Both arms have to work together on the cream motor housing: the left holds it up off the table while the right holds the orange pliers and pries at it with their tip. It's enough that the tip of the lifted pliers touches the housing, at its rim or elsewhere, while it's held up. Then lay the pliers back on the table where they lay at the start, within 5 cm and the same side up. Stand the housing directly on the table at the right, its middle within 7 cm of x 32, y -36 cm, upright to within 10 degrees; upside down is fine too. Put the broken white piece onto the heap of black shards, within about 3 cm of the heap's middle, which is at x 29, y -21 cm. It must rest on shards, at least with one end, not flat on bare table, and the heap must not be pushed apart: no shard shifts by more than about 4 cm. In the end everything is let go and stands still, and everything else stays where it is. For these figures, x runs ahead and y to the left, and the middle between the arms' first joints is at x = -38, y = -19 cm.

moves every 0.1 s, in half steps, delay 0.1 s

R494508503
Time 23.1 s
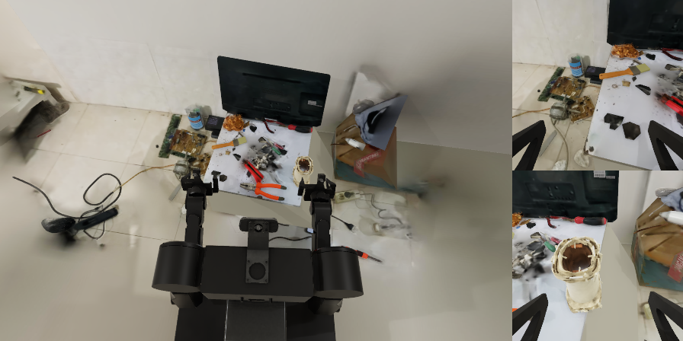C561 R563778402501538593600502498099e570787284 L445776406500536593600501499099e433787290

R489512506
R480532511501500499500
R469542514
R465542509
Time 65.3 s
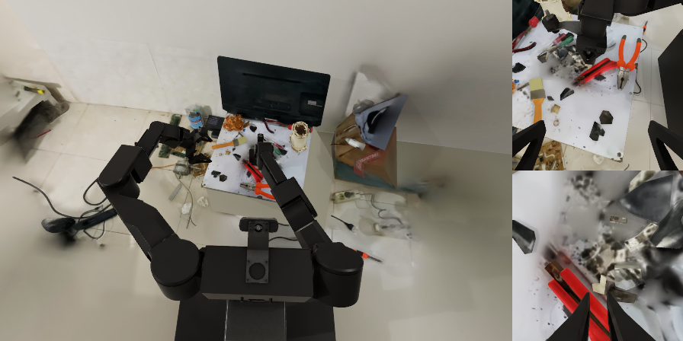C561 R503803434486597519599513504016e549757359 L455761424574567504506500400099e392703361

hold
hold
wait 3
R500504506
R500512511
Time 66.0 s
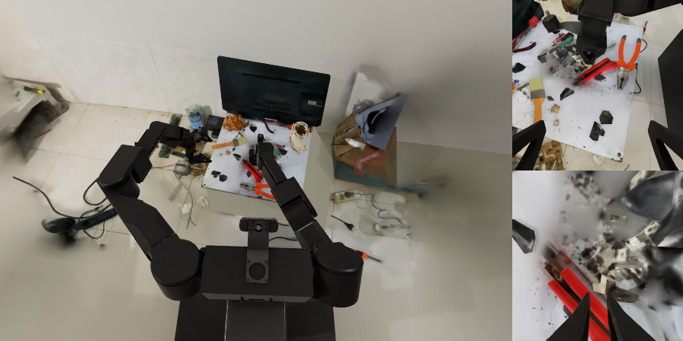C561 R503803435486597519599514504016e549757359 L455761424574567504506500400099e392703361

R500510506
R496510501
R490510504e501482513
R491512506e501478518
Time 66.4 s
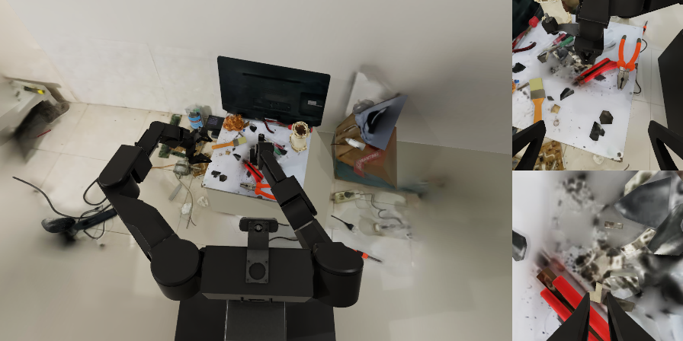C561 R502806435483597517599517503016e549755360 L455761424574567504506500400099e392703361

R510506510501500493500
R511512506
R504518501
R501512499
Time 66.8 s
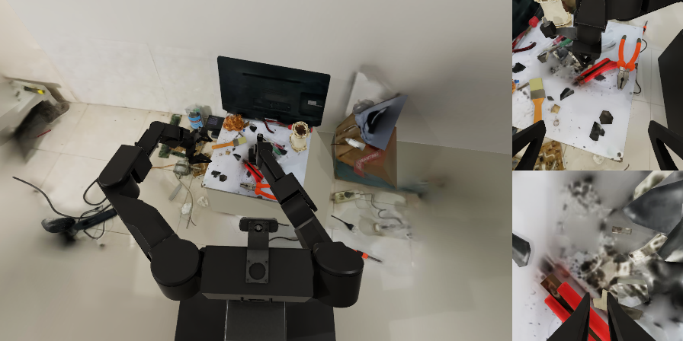C561 R503808437486597518599514502016e549753362 L455761424574567504506500400099e392703361

hold
R496498501
hold
R496498501
R497498500
R497500500
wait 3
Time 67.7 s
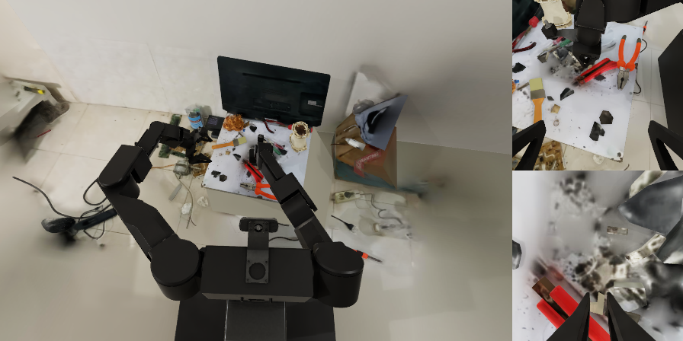C561 R503808437486597518599513503016e548753362 L455761424574567504506500400099e392703361

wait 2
R500504497499498490500
R500508497499498482500
R497508497500498486500
R499510499
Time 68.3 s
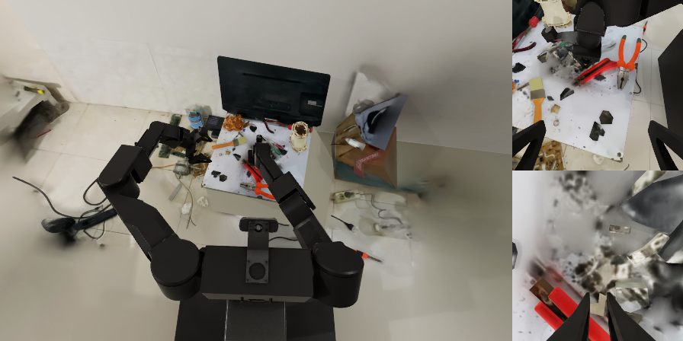C561 R502809437491598517600509503016e547751363 L455761424574567504506500400099e392703361

R508516500
R510518499e504490507
R500500500500500500500
R500500500500500500500
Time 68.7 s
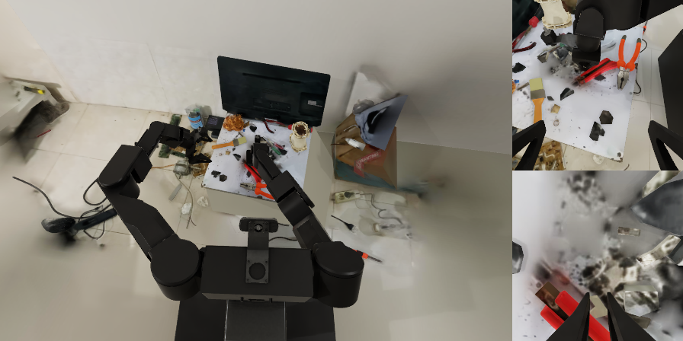C561 R501810437491598518600509503016e545750364 L455761424574567504506500400099e392703361

hold
R504502501
R506502500500500500483
R508502500500502500483
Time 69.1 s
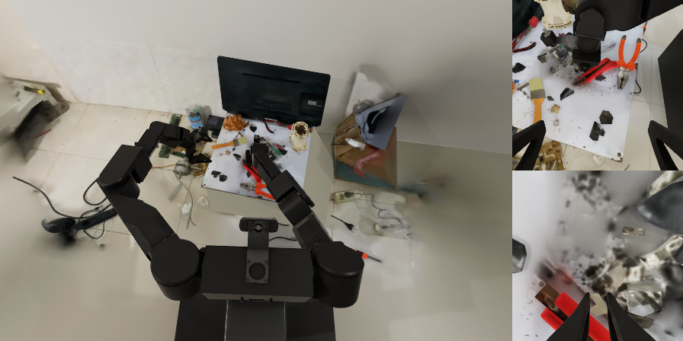C561 R500810437491598518600509504012e545749364 L455761424574567504506500400099e392703361

R507502501500502500488
R504502499500500500488
R504502499500500500488
R504484499
R504464501
R503452506
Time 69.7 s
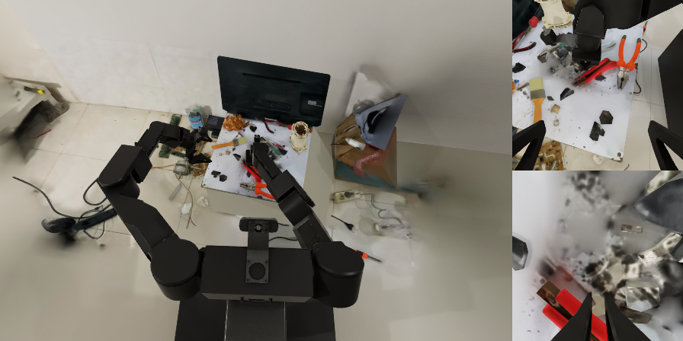C561 R500807437490598517599510503012e546749364 L455761424574567504506500400099e392703361

R501452504
R503468506
R503484509504498496490
R506494506
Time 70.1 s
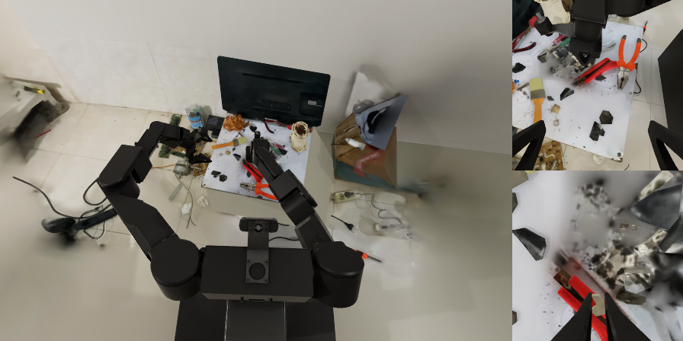C561 R500802436488598517599511503012e548749365 L455761424574567504506500400099e392703361

R506496506
R504498504
R506498503
R503498503
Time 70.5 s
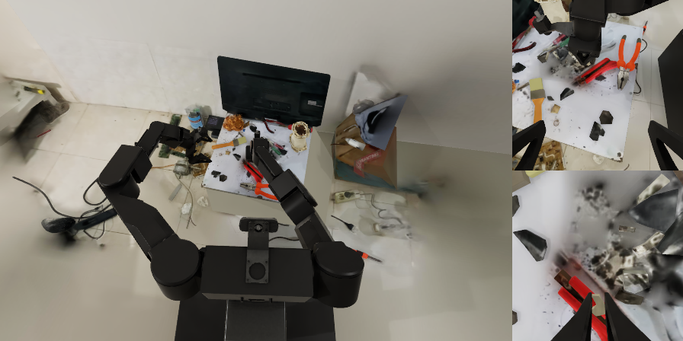C561 R500801437489598517599510503012e548749365 L455761424574567504506500400099e392703361

hold
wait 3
R507500510506498500490
R514500520513494499490
R533500540521490496490
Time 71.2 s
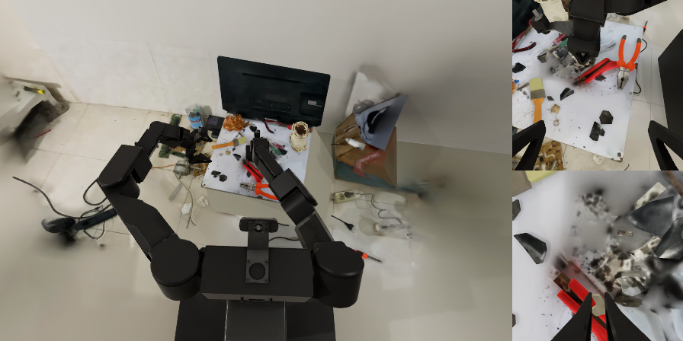C561 R501801439490597521599509506012e549749365 L455761424574567504506500400099e392703361

R546500553528486495490
R553500557531486495490
R554502559531486495490
R543512550521490496490
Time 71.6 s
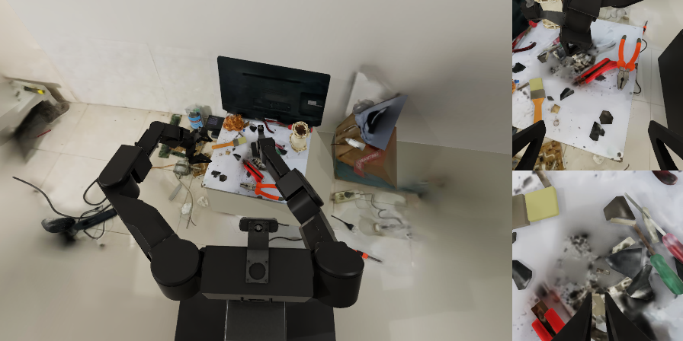C561 R507800450489591541598504518012e554748365 L455761424574567504506500400099e392703361

R535522541513494496490
R519530526506498497490
R511534511
R493528499e483482511
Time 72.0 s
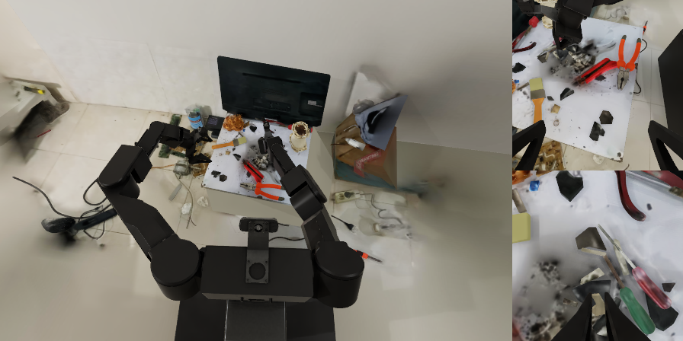C561 R515803458489586550598499522012e556745367 L455761424574567504506500400099e392703361

R489518497e487486510
R494506500
R496508496
R493506496497500503520
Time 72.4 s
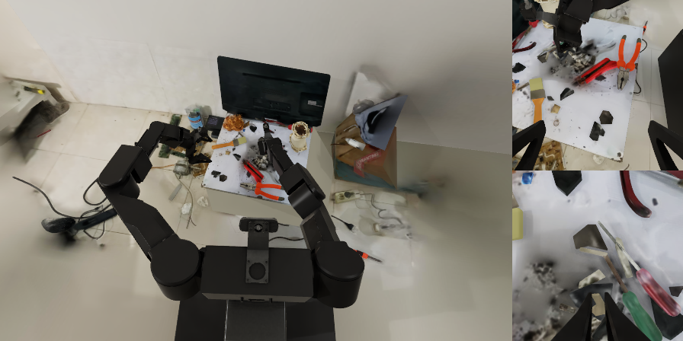C561 R514806459490586549598499522012e554743369 L455761424574567504506500400099e392703361

R493504496497500503520
R494504494499500501517
R492500497
R492502497
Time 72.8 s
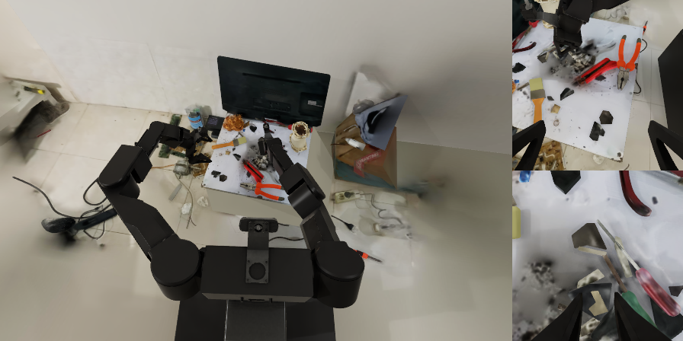C561 R515806459490587549598499522031e554743369 L455761424574567504506500400099e392703361

R493500499
R494502497
R497500497
R499498499
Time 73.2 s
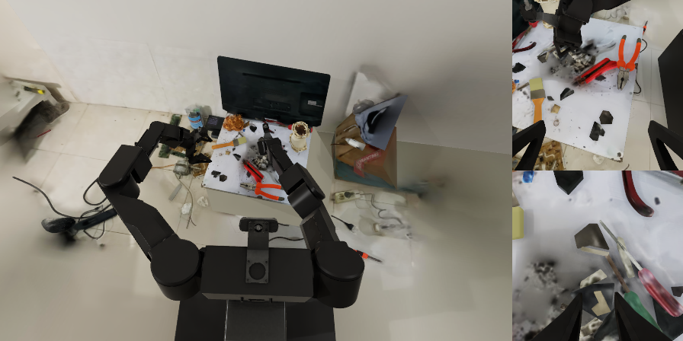C561 R514806459489587549597499522031e554743369 L455761424574567504506500400099e392703361

R500478494
R504462490
R509432480
R517414469
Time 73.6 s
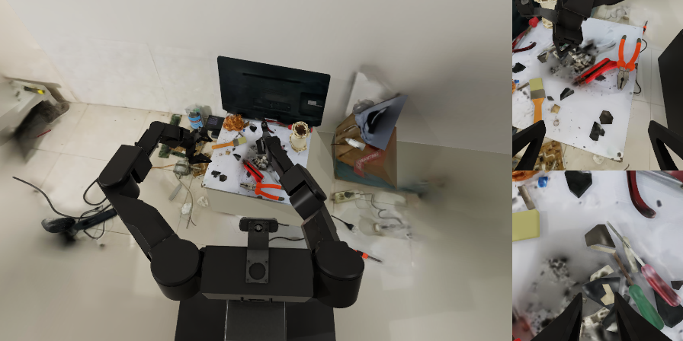C561 R513799455489588546598501521031e558745368 L455761424574567504506500400099e392703361

R509424475507496499500
R497440480507494499500
R497470486
R500492494
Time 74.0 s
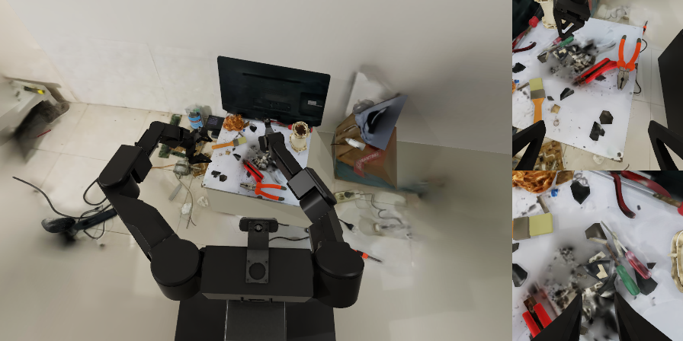C561 R513786451487586548597502524031e565747366 L455761424574567504506500400099e392703361

R514508497
R517512497
R516512499
R514512497
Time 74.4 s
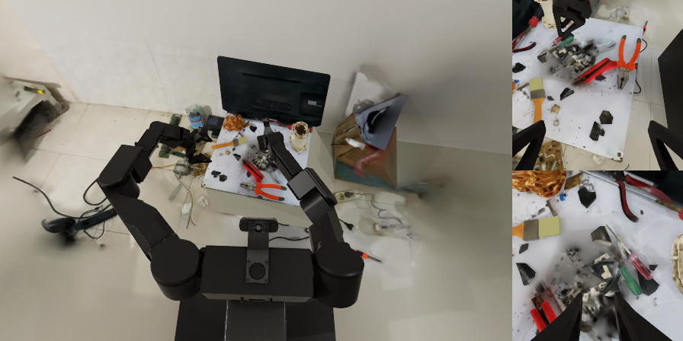C561 R513786451487586549597501524031e565747365 L455761424574567504506500400099e392703361

R510508499
R507506499
hold
hold
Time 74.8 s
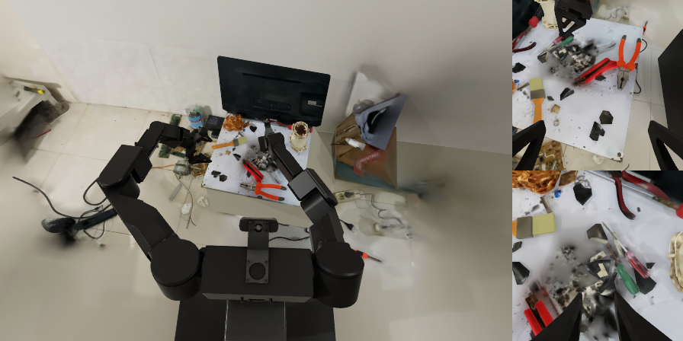C561 R514787451488587548597500523031e566747365 L455761424574567504506500400099e392703361

hold
hold
hold
hold
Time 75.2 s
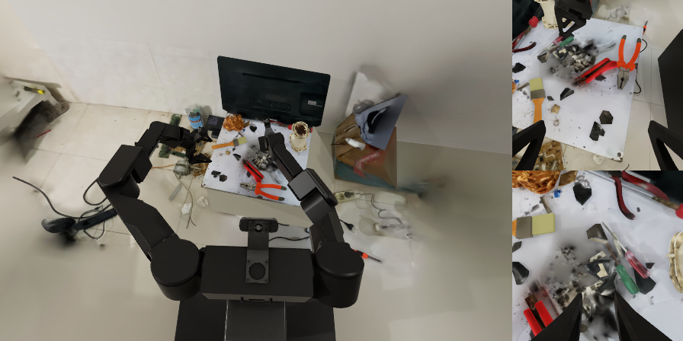C561 R514787451488587549597500523031e566747365 L455761424574567504506500400099e392703361

hold
hold
hold
hold
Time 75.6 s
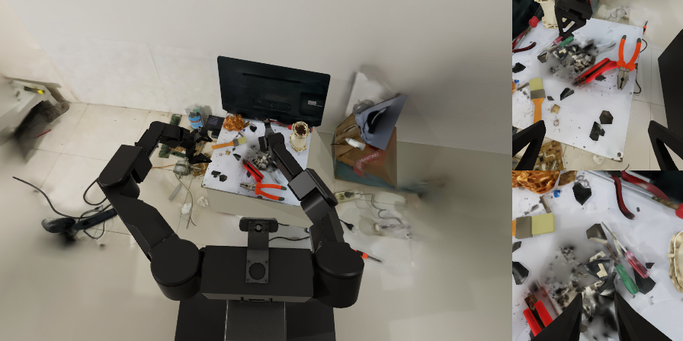C561 R514787451488587549597500523031e566747365 L455761424574567504506500400099e392703361

hold
hold
hold
hold
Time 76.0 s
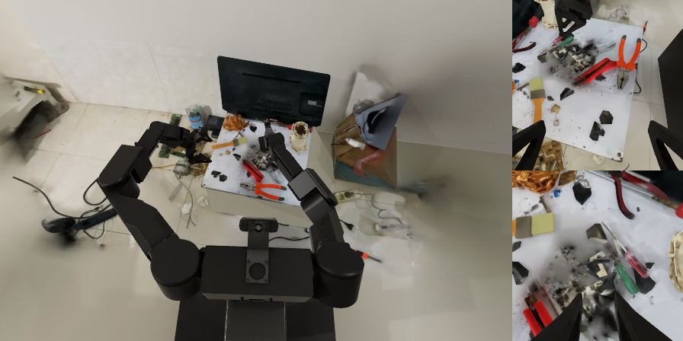C561 R514787451488587549597500523031e566747365 L455761424574567504506500400099e392703361

done
